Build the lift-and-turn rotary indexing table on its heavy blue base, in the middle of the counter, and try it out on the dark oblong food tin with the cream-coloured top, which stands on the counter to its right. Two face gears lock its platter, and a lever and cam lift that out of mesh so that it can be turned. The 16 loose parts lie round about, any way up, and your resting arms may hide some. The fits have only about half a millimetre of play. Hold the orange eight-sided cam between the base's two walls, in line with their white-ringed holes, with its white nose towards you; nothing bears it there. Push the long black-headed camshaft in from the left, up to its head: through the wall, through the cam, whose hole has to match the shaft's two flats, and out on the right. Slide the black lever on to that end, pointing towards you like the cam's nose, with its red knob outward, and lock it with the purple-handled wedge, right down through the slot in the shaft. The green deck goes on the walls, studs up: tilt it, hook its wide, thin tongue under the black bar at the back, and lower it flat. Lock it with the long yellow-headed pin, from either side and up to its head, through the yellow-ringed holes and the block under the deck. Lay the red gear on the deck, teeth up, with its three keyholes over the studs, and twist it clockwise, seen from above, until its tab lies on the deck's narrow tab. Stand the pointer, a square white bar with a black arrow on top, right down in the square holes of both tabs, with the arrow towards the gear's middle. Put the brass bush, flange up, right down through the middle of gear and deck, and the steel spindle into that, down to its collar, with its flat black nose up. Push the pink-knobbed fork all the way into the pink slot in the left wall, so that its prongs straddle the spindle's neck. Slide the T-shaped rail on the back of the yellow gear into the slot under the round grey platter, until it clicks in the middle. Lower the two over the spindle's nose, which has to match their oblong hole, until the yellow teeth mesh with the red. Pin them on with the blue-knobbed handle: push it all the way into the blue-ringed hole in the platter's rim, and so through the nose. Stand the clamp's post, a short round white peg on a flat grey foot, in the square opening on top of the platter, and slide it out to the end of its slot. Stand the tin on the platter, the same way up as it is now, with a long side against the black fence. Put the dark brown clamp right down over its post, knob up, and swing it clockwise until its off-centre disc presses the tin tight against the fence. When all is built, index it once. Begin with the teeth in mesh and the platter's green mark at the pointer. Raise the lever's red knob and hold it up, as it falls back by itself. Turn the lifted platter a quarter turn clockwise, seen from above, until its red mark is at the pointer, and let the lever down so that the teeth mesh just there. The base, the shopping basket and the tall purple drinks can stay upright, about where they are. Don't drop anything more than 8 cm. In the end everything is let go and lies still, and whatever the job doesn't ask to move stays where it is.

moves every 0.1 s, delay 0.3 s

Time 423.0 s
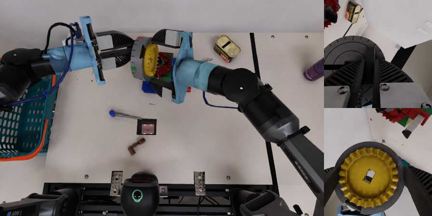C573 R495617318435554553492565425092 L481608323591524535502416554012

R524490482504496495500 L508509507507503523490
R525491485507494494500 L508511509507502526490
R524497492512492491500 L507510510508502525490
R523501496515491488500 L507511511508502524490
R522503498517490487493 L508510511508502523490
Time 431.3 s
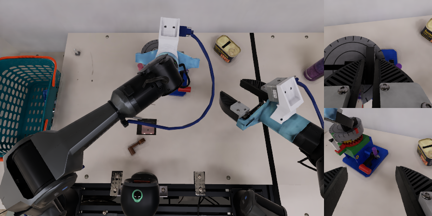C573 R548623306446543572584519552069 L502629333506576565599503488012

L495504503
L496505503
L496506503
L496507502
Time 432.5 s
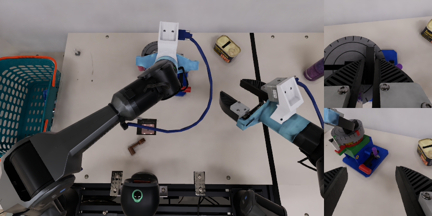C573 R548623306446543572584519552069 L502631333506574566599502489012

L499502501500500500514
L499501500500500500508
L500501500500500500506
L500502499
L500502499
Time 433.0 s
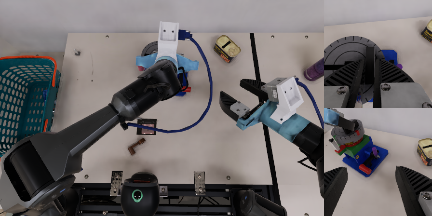C573 R548623306446543572584519552069 L502631333506574567599502489013

L500502499
L500502499
L499502500
L499502499
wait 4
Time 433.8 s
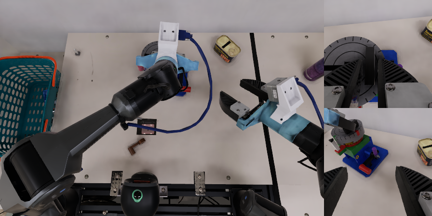C573 R548623306446543572584519552069 L502632333506574567599502488020

hold
L497490489498500499500
L494481477497500499500
L485474474495497495506
L478474474493494492506
L473479478489492488510
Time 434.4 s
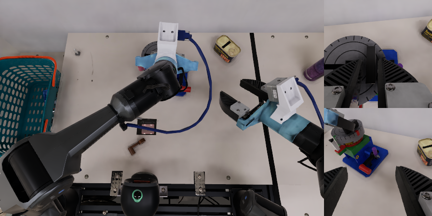C573 R548623306446543572584519552069 L501630332507574567599501489020

L471484480487491486506
L468491481485490485508
L467497479484489485505
L468502478483489486508
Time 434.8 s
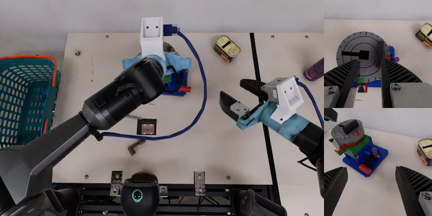C573 R548623306446543572584519552069 L495620325512577563599489495029

L469504478482489486505
L469504478483490486507
L470504478483490485505
L471503478484489485507
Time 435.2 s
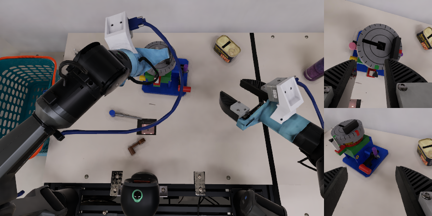C573 R548623306446543572584519552069 L484618320518583552595472512038

L473503478485488484500
L474503478485488484500
L475502479486488484500
L476501479487488483500
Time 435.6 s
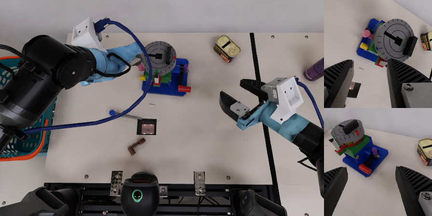C573 R548623306446543572584519552069 L473618314525587542586460531047

L477501480488488483500
L478502481489487483500
L480503481489487483500
L482510482488487484500
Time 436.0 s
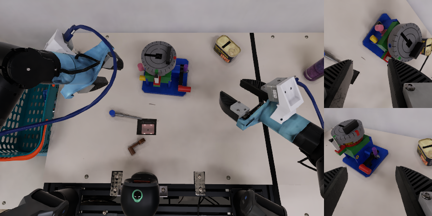C573 R548623306446543572584519552069 L463618309534587535571451551048

L485516484486488485500
L488526485484489487500
L490534487482490488500
L493539488480492489500
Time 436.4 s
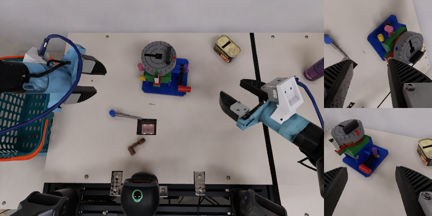C573 R548623306446543572584519552069 L455620304543584533551447568048

L496543490479493490500
L500534492483496492500
L501535493483497492500
L500537493482497492500
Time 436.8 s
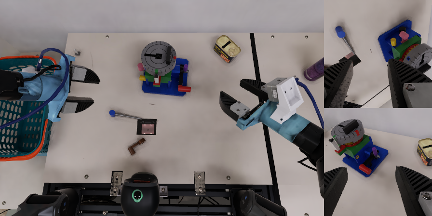C573 R548623306446543572584519552069 L450628301548584526536454581048

L501532493485497493500
L502533493484497493500
L502532494484497493500
L502532495484497493500
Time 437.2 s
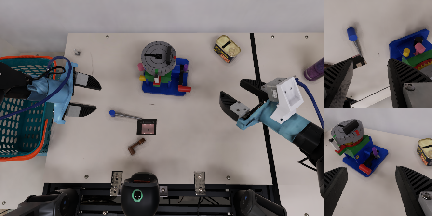C573 R548623306446543572584519552069 L448640299552584514526469591048

L503522494489499494500
L504518494490499494500
L505516495491500495500
L505517495491499495500
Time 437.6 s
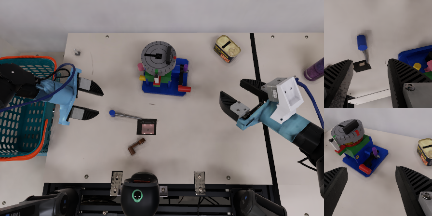C573 R548623306446543572584519552069 L447650298555584504521482596048

L505515495491500495500
L504512495492499495500
L504510496493499495500
L505509496494500495500
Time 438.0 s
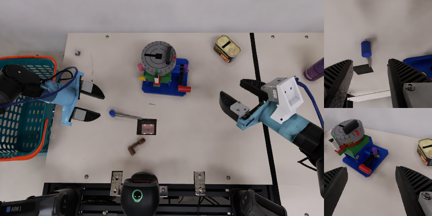C573 R548623306446543572584519552069 L446655298556583499519489598048

L506509496494500495500
L506509496494500495500
L505506496495500496500
L505503496496500496500
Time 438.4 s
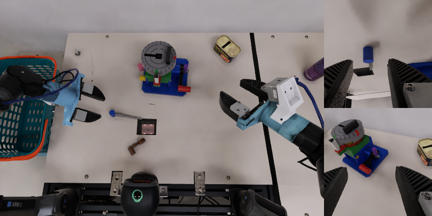C573 R548623306446543572584519552069 L446658298558582496517493598048

L506501497497501496500
L506501497497501496500
L506500496497501496500
L506500497498501497500
